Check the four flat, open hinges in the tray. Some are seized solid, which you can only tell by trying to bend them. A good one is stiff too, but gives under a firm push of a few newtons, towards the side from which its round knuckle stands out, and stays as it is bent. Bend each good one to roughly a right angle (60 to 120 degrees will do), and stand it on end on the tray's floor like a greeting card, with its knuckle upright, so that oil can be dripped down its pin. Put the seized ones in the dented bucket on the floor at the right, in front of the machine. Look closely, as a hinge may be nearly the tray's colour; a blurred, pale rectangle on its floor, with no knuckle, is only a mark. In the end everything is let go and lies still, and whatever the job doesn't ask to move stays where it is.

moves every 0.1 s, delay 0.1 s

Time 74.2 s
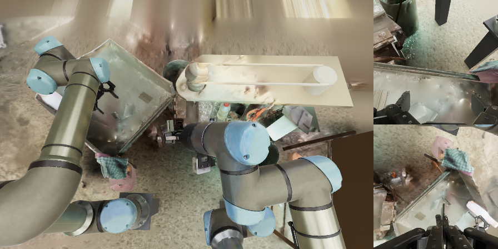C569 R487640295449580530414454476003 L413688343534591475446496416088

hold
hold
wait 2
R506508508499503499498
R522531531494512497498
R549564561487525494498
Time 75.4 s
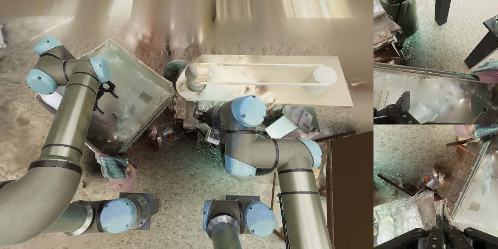C569 R525684325478594526415468542003 L413688343534591475446496416088

R593593503482538493498
R601600481480542492498
R588589480482537493498
R573575463484534493498
R566571448483535493498
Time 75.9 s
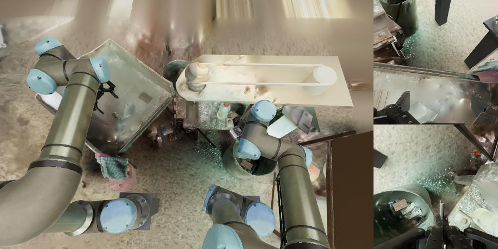C569 R563722320498600507449493586003 L413688343534591475446496416088

R576585426478543492498
R549558435484533494498
R526534456490520496498
R510514481496509498498
R502503496
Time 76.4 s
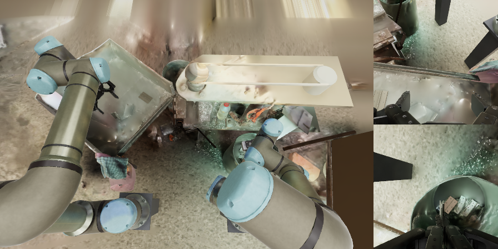C569 R585748295504598483494518598003 L413688343534591475446496416088

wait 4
R501502501
R505508505500503500498
R509516510501506501498
R515525515502510502498
R518533517502513502498
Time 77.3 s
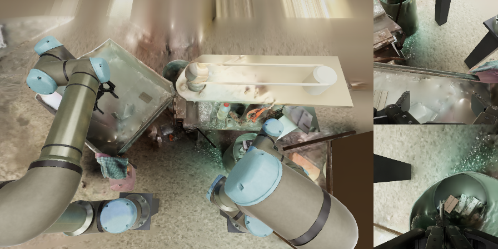C569 R587753298502599484500516599003 L413688343534591475446496416088

R521542517502515503498
R522550516502517503498
R522557514503518503498
R520563511503520503498
R517566506503520504498
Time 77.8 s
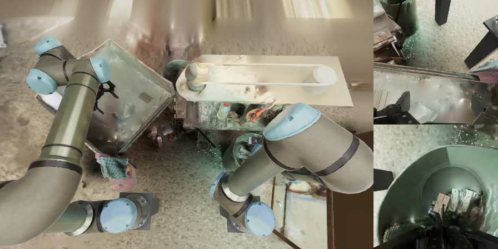C569 R597776305494599488526513596003 L413688343534591475446496416088

R513568501503520504498
R508567497503519504498
R503564494502518503498
R500558492502517503498
R496551491501515503498
